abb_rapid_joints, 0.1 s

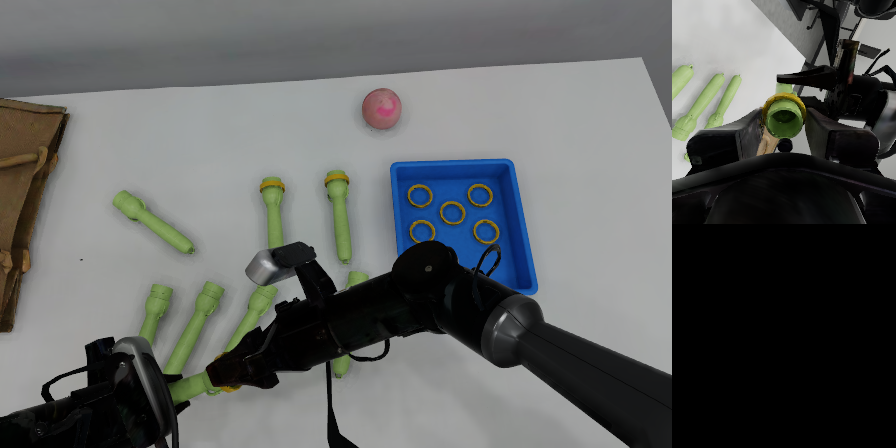R joints 32 116 -69 86 54 -51, 243 115 213, -17 88 -45, -39 36 85, 39. L joints -8 73 -31 -38 40 97, 221 187 174, 28 -45 -85, 95 28 16, 22. Camera 166 18 747, 38 -4 -92, -8 -100 0
T_ROB_R: MoveAbsJ [32.3,115.9,-69.2,85.7,54.0,-50.7], vmax, fine, tool0;
T_ROB_R: g_MoveTo 39.2;
T_ROB_L: MoveAbsJ [-7.5,73.1,-30.9,-38.5,39.8,96.8], vmax, fine, tool0;
T_ROB_L: g_MoveTo 21.9;

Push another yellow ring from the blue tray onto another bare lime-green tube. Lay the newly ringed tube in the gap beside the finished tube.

T_ROB_R: MoveAbsJ [32.4,116.2,-69.9,85.4,53.8,-50.6], vmax, fine, tool0;
T_ROB_R: g_MoveTo 0.0;
T_ROB_L: MoveAbsJ [-7.5,73.3,-31.2,-38.7,39.8,96.8], vmax, fine, tool0;
T_ROB_L: g_MoveTo 0.0;
